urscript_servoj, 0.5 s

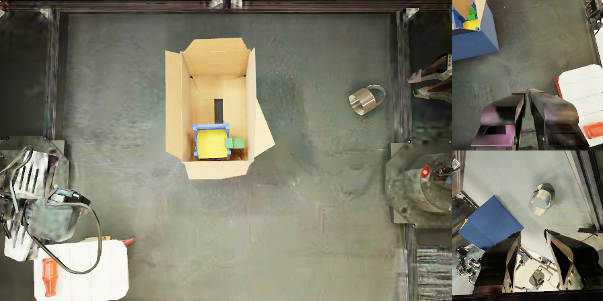R joints -114 -14 51 43 81 -10, 200 -393 133, -1 74 -68, -53 -58 -62, 33. L joints -12 -43 35 1 68 -2, -44 234 259, -7 -47 -88, -98 17 -1, 0. Camera -11 -10 848, 10 1 -99, 1 -100 -1
servoj([-1.9888, -0.2469, 0.8947, 0.7587, 1.4101, -0.1828]) # right
rq_move(92) # right
servoj([-0.2097, -0.7432, 0.6130, 0.0162, 1.1903, -0.0366]) # left
rq_move(255) # left

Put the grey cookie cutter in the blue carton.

servoj([-2.0449, -0.1206, 0.9898, 0.8273, 1.2782, -0.2319]) # right
rq_move(87) # right
